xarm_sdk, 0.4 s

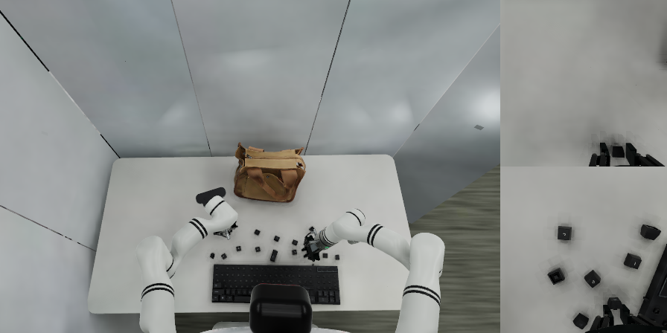R 315 -130 26, -6 24 -97, -96 -27 -1, 16. L 388 162 31, 8 3 -100, 34 -94 0, 27. Camera 67 53 1246, 43 2 -90, 2 -100 -1
right.set_servo_cartesian([314.9, -129.9, 25.9, -179.7, 14.5, -74.4])
right.set_gripper_position(217)
left.set_servo_cartesian([388.4, 162.2, 30.8, 180.0, -5.1, 19.6])
left.set_gripper_position(376)

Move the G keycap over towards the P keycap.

right.set_servo_cartesian([314.1, -128.9, 26.4, -179.8, 14.7, -74.6])
right.set_gripper_position(126)
left.set_servo_cartesian([387.9, 159.7, 29.8, 179.8, -5.1, 19.3])
left.set_gripper_position(383)
